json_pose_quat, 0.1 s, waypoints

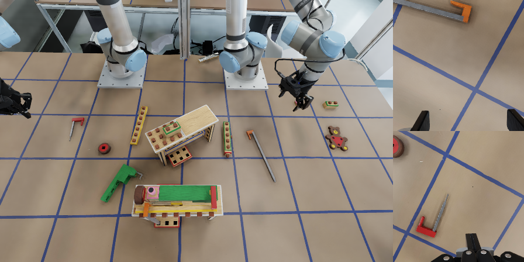R 457 -587 207, 0 0 -100, 50 -87 0, 0. L 348 476 161, 0 1 -100, -88 -48 -1, 88. Camera 869 24 809, -50 5 -87, 2 100 4
{"right": {"position": [0.457, -0.587, 0.207], "rotation": [0.001, 0.966, 0.259, -0.001], "gripper": 0.000}, "left": {"position": [0.348, 0.476, 0.161], "rotation": [0.003, -0.860, 0.510, 0.000], "gripper": 0.088}}

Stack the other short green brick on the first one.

{"right": {"position": [0.458, -0.587, 0.208], "rotation": [0.001, 0.965, 0.263, 0.002]}, "left": {"position": [0.340, 0.503, 0.156], "rotation": [0.003, -0.879, 0.477, 0.001], "gripper": 0.087}}
